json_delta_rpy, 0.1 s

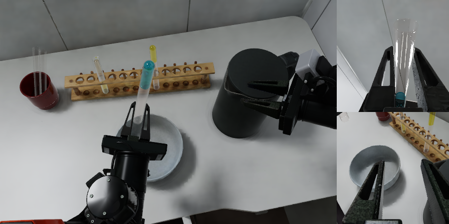R 326 -155 294, 53 79 -31, 80 -58 -11, 35. L 332 49 280, 97 -24 4, 23 96 19, 17. Camera 88 33 756, 43 -7 -90, -15 -99 0

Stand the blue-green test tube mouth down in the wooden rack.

{"right": {"position": {"x": -0.9, "y": 15.9, "z": 6.3}, "rotation": {"roll": 0.5, "pitch": -0.6, "yaw": 2.7}, "grip": 0.38}, "left": {"grip": 0.03}}
